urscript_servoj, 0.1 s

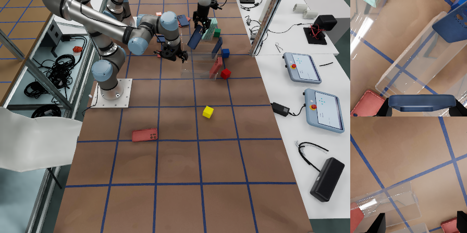R joints 74 -103 120 -110 -76 98, 432 -291 218, 9 23 -97, -92 40 1, 88. L joints -110 -119 -70 -82 85 -60, 594 -12 219, -6 -8 -100, 63 -77 2, 73. Camera 431 -1136 1006, -1 50 -87, 100 -1 -1
servoj([1.2889, -1.8014, 2.1003, -1.9222, -1.3239, 1.7084]) # right
rq_move(0) # right
servoj([-1.9247, -2.0819, -1.2179, -1.4394, 1.4829, -1.0400]) # left
rq_move(44) # left

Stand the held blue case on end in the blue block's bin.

servoj([1.0206, -1.9128, 2.2540, -1.9600, -1.3876, 1.7177]) # right
rq_move(1) # right
servoj([-1.9839, -2.0939, -1.2653, -1.1629, 1.6885, -0.5624]) # left
rq_move(110) # left
